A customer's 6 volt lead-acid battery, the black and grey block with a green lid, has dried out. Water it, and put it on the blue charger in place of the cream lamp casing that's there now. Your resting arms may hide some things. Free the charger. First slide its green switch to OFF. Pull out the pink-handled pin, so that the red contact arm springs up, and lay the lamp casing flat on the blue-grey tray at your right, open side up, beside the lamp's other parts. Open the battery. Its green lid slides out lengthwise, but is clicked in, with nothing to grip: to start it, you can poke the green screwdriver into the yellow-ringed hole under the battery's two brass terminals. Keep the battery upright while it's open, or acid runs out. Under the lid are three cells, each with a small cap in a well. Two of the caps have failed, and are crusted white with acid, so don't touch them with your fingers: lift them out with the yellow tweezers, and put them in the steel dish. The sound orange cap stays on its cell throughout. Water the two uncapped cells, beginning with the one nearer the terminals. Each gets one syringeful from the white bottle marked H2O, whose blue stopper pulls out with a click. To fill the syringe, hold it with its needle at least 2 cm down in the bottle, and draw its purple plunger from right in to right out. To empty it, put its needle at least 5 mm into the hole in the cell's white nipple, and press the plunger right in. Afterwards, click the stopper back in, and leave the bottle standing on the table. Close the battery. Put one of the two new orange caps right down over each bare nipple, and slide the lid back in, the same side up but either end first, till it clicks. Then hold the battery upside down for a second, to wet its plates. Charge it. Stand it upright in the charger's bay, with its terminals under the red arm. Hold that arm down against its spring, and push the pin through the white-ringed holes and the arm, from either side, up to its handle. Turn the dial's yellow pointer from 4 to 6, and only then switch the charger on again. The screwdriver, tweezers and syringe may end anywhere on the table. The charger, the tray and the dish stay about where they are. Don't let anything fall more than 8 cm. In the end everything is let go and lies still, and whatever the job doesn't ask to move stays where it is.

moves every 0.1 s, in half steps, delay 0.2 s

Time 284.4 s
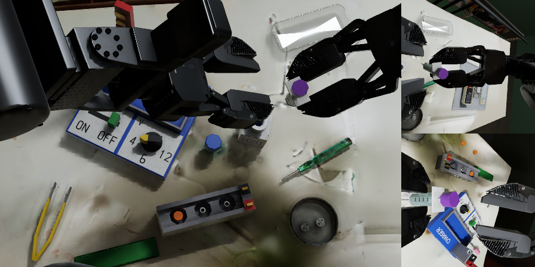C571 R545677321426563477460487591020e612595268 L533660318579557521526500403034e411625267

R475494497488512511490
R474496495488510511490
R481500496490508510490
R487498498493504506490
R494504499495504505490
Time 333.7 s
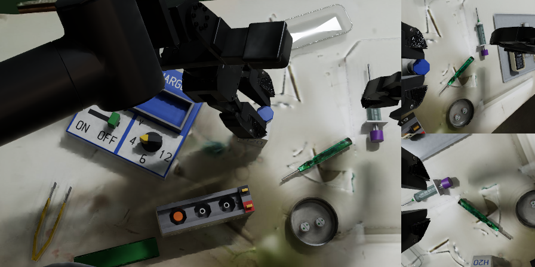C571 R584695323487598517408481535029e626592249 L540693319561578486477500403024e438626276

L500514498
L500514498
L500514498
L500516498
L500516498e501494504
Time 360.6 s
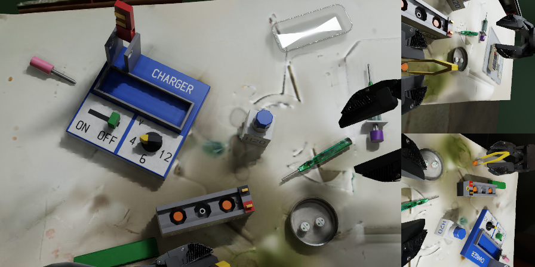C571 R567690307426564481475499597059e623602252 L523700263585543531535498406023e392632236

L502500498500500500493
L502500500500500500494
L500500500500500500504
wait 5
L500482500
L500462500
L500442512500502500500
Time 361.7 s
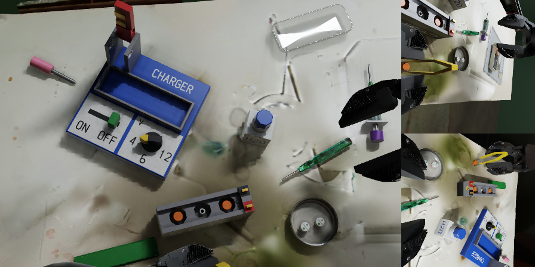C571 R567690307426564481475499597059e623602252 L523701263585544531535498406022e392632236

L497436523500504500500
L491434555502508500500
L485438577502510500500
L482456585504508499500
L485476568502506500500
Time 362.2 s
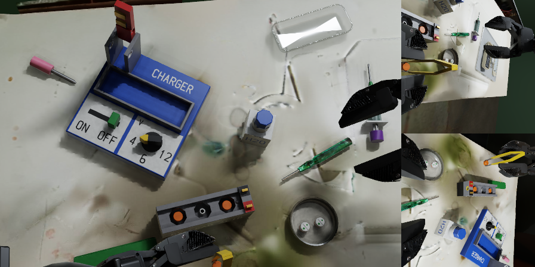C571 R567690307426564481475499597059e623602252 L522688268586545526530497405022e389627239

L488492553e499496506
L490492543502502500500e500500502
L494494530
L496504519500502500500
L499508515
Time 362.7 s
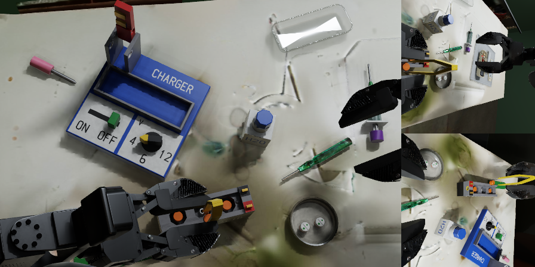C571 R567690307426564481475499597059e623602252 L519684282587544523526498403022e387623242

L500510512
L500508510
L500510508500502500500
L501510506
L502508508
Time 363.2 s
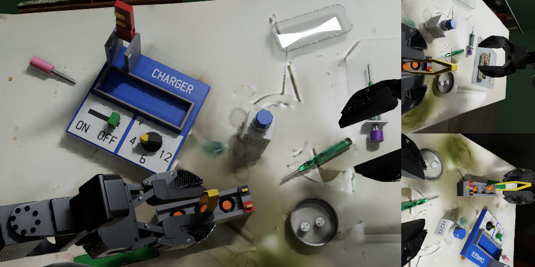C571 R567690307426564481475499597059e623602252 L518686285587544522525498403022e388623243

L501504504
hold
hold
hold
L502504498
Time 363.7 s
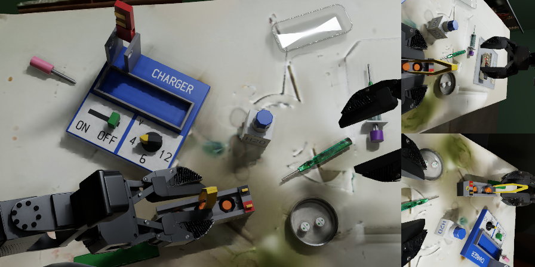C571 R567690307426564481475499597059e623602252 L518688286587544522525498403022e389624244

L502510498
L502514498
L502516498
L502516498
L502516498
L502510498
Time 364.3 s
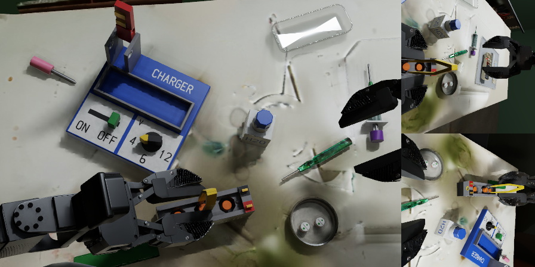C571 R567690307426564481475499597059e623602252 L518690286587544522525499403022e390625244

L500510498
L502512500
L502510498
L502504498500502498514
hold
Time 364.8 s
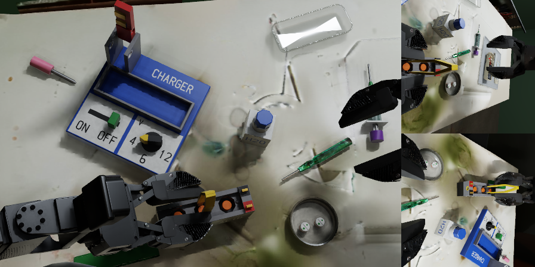C571 R567690307426564481475499597059e623602252 L518693286587544522525498403022e390626243

L500502500500500500496
L502500498500500500491
L502500498500500500491
hold
hold
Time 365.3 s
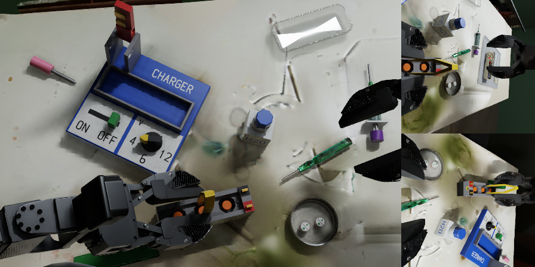C571 R567690307426564481475499597059e623602252 L518694286587544521524498403024e391626243

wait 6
L500486500
L500472500
L499464504500502502500
L495464507503504505500
L482468510509510514500
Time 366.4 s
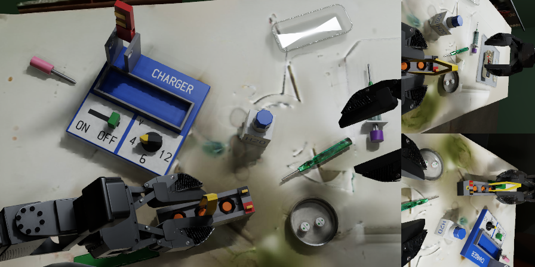C571 R567690307426564481475499597059e623602252 L518691285587544520524498403023e390625244

L469474510512516520500
L458482515515518525500
L450490516516520529500
L448494515517522531500
L448498515517520531500
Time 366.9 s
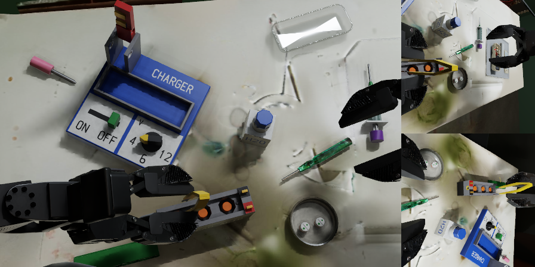C571 R567690307426564481475499597059e623602252 L512686285581557514511508401023e387618247

L449502512516520529500
L449506512516522529500
L447508513516522529500
L449508512516522529500e500486510
L449510510517520531500e502488510
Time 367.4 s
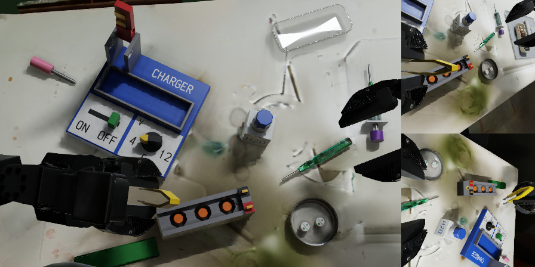C571 R567690307426564481475499597059e623602252 L499688287565576508487522403023e385610251

L451512510517520531500
L455512507514522530500
L453514508514522530500
L451514510514522530500
L451514508514522530500
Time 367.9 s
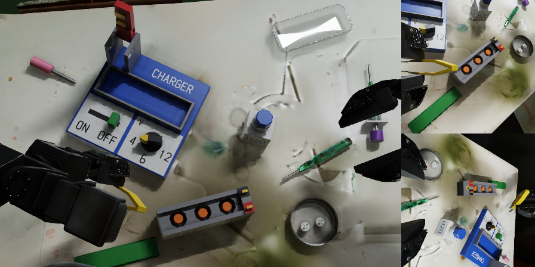C571 R567690307426564481475499597059e623602252 L486691289544590509463527411023e386606254

L451516510517522531500
L453518508515522532500
L454520505515522532500
L453520508514522530500
L452522506514522530500e514492520
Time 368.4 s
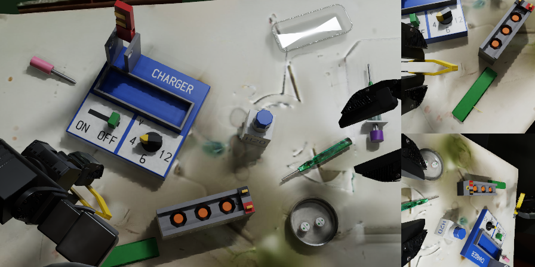C571 R567690307426564481475499597059e623602252 L474695291520597515439525425023e389602260

L451522508515522532500
L451526508515522532500
L451528508515522532500
L453530508515520532500
L460528506512518528500
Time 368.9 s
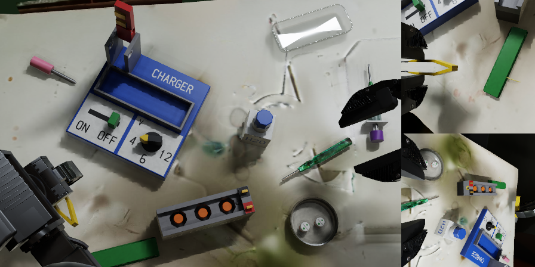C571 R567690307426564481475499597059e623602252 L463701293499596527420515442023e394600266

L473522506508512521500
L479520506507510517500
L485520505507510515500
L486520501505508513500
L490512502504504509500
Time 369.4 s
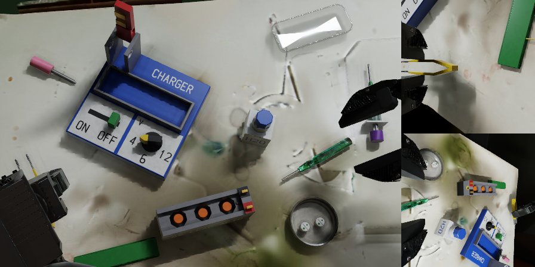C571 R567690307426564481475499597059e623602252 L456706294484592537411503454023e402601273

L494510501
L496512501
L496514501
L496516503
L496514503
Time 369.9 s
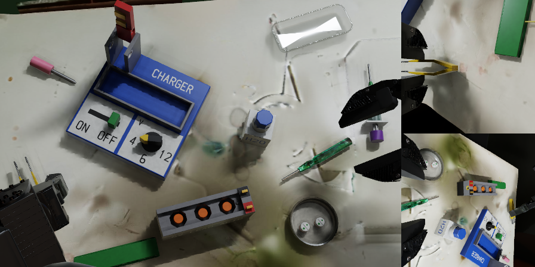C571 R567690307426564481475499597059e623602252 L455710294481590539410500456023e406603275

L496508503500500502517
L498502502500500502517
L498500502500500502513
L496500503500500500505
L495502503
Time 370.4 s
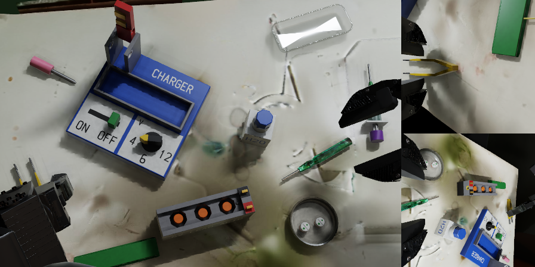C571 R567690307426564481475499597059e623602252 L455712294481590539410499457036e406605275

L495500503
L496500501
L496500501
L495500503
L496500503
L496500503
L496500503
L496500503
L496500503
L496500503
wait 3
R478502490 L498478500
R455506478498500502500 L500456500500496498500
R436504468 L505458497496490493500
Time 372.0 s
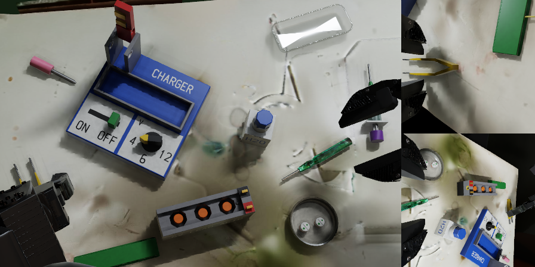C571 R566691307426564481475499597059e623602252 L454711294481590539410499457039e406604275

R434502464499500504500 L507470496496484489500
R436500466 L507478494495482487500
R436502468499498504500 L510480490495480487500
R434502466499498504500 L511484485493478485500
R434502466499498504500 L515486483493480485500
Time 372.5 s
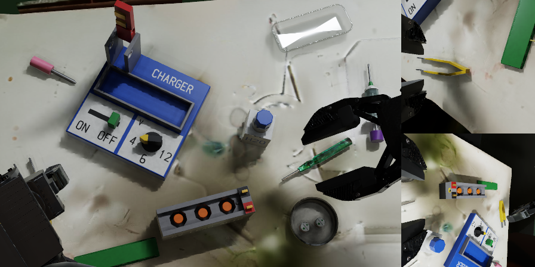C571 R552692300424562481476499597059e624601250 L454703294482592534416504446039e401601272

R435510462497498505500 L515486483495480485505
R436518464497500505500e494522499 L518486480495480485505
R440520465e492526500 L516490478493480485500
R452530475499500504500 L520490476493476483500
R464540483499498506500 L521488471492472481500
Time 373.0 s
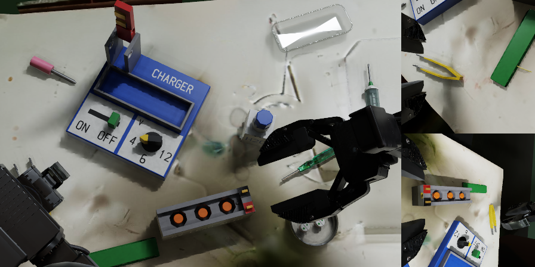C571 R536695292422560480475500597059e623604250 L457700290488596526428510431042e396603268

R485532489 L524490469490470480500
R499514496 L524492469489470478500
L524494469491468477500
L524494467492468479500
L526498466490470480500
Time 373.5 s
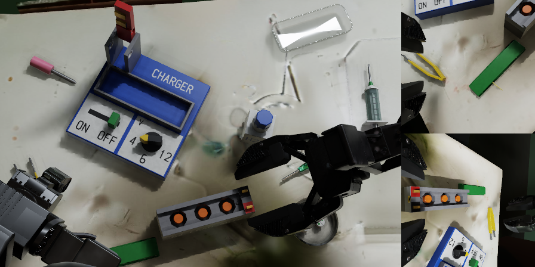C571 R530700289421557479475500597059e620608252 L462697284499598518450515415043e393610261

L526498466489470478500
L524500467489468478500e490554441
L524502467490468480500
L524506467490468480500
L524508467489468478500
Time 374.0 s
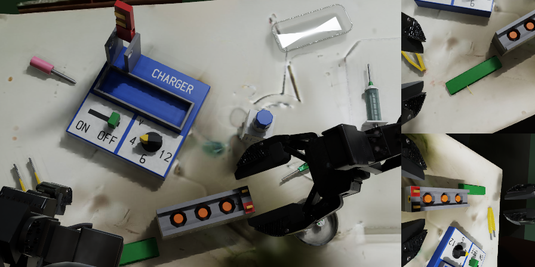C571 R530700289421557479475500597059e620608252 L467697277513599511478514403043e391620250

L522510465489468478500
L518512468490470482500
L512510477493482487500
L511510484494484489500
L508512488494484489500
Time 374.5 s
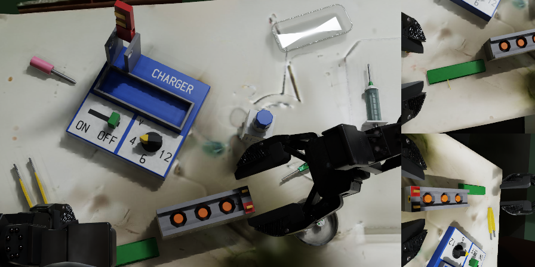C571 R530700289421557479475500597059e620608252 L472699270526596509505508400043e391632234

L510514488494484489500e512526440
L506514489496486491500e513524442
L506514489496486493500
L503514493496486493500
L503514495496488491500
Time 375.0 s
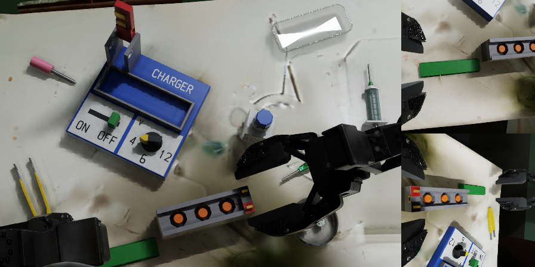C571 R530700289421557479475500597059e620608252 L474702268533594509518503402043e392637221

L501510496497492495500
L499506496
hold
hold
hold
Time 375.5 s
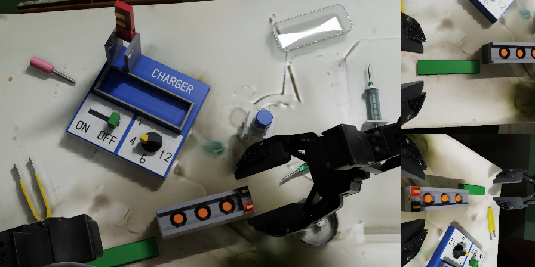C571 R530700289421557479475500597059e620609252 L474704267537592509525500403043e394638215

hold
R502518498 L502514500
R502532498500496500500 L502524502
R503532495 L502522498498498500500
R504526497 L502516498
R504524497 L502514500
R504524497 L500514500
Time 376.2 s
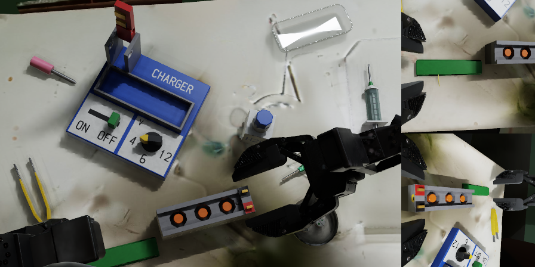C571 R530705290421557478473499596059e618611254 L474708267537593510525500403043e395639213

R504520497 L502512498
R504512497 L502506498
R502506498500500498468 L502508498
R502502498500500500468 L502512500e507506484
R499500496500500500474 L500514498e509506484
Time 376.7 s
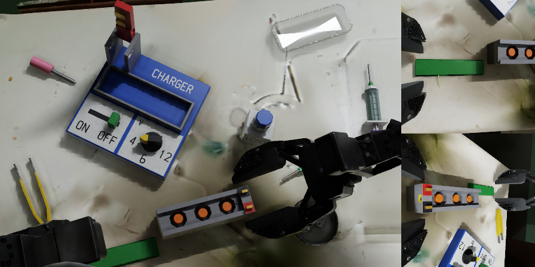C571 R530708290421557478473499596057e616614254 L474710267537593510526500403043e395640212

R502500498500500500489 L500514498
R500500498500500500488 L500508498500500500472
R502500498500498500488 L500502500500500500472
L500500502500500500478
L500500502502500500488
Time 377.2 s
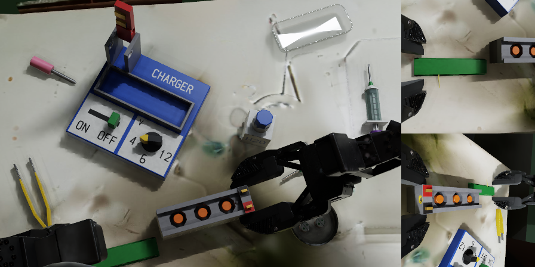C571 R530709289421557478473499596040e617614254 L475713267537593509525499403034e396641210

L500500500502500500488
L500500500500500500488
hold
hold
hold
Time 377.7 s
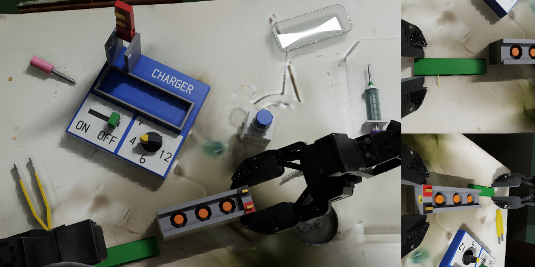C571 R530709289421557478473499596040e616614254 L475713267537592510526500403029e396641210

hold
L500476498
L498454500
L481444516502498500490
L459448529502494500490
L471468526
L497488515
L513496505
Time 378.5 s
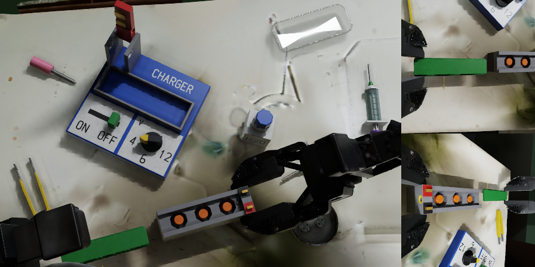C571 R530709289421557478473499596040e616614254 L470703270537593510528500404029e394638212

L516496507
L512498508
L507498505
Le507506496
Le507506493
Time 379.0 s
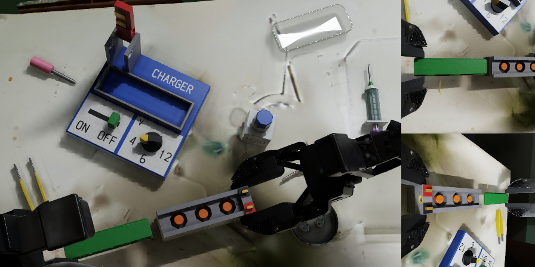C571 R530709289421557478473499596040e616614254 L472702271537592510528500404029e395639215

hold
hold
hold
hold
L506500501
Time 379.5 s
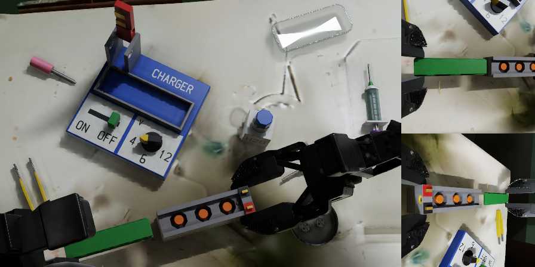C571 R530709289421557478473499596040e616614254 L472702272537592510528500404029e396640215

L511500502
L513500504
L513500505
L513500505
L513500504
L513500504e516512501
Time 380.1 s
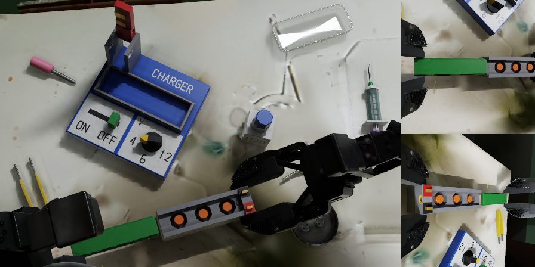C571 R530709289421557478473499596040e616614254 L475702272537592511528500404029e397642216

L513500504e518514500
L513500504
L513500504
L513500505
L513500504
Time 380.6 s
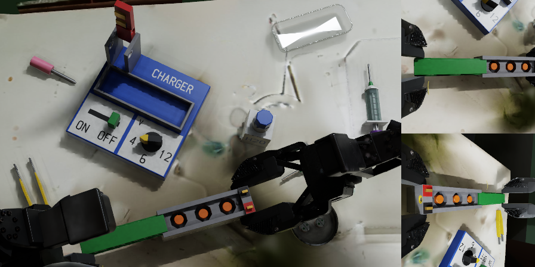C571 R530709289421557478472499596040e616614254 L478702273537592511528500404029e401644218

L513498504
L513498504
L513500505e518512500
L513500505e520514498
L517500503
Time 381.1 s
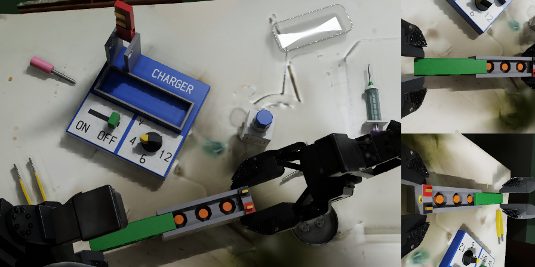C571 R530709289421557478472499596040e616614254 L481702274537592510528500404029e403646221

L513500504
L513500504
L513500504
L513498504e520512498
L513498504e522514496
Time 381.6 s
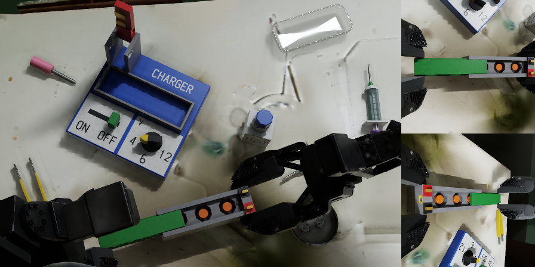C571 R530709289421557478472499596040e616614254 L484702275537592511528500404029e407648222

L517500503
L515500503
L513500504
L513500504
L513500504e523512491
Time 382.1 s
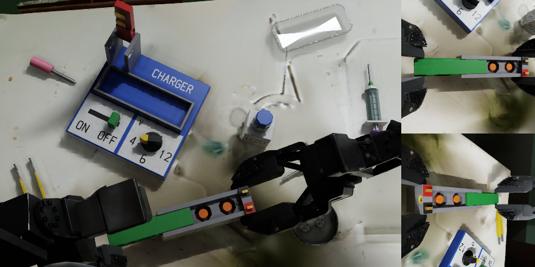C571 R530709289421557478472499596040e616614254 L487702276537592511528500404029e411650223

L513498505e528514486
L515500503
L513500504
L513500504
L513500505e526512489
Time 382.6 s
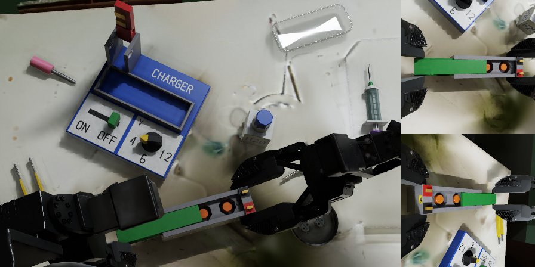C571 R530709289421557478472499596040e616614254 L490702277537592511528500404029e416653222

L513498504e529514482
L515500503
L515500503
L513500504
L513500504e522508489
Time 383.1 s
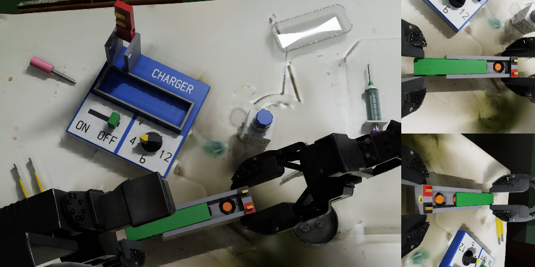C571 R530709289421557478472499596040e616614254 L493702278537592511528500404029e421655221

L513500504e527510484
L513500504
L513500504
L513500504
L513498504e521506492
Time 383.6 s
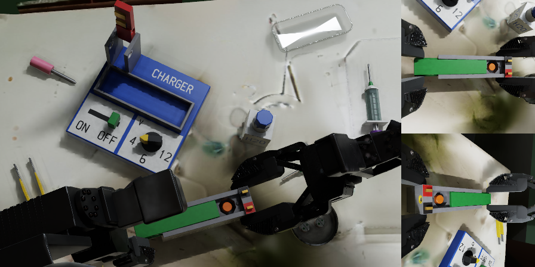C571 R530709289421557478472499596040e616614254 L496702278537592511528500404029e426656220

L513498504e524506489
L515500503
L513500504
L509500502
L504498501
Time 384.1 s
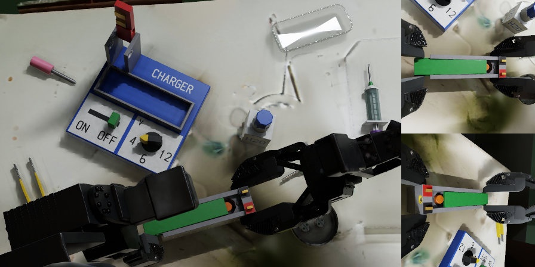C571 R530709289421557478472499596040e616614254 L499702279537592511528500404029e430657219

hold
hold
L502500500500500500514
L502500500500500500508
L500500500500500500506
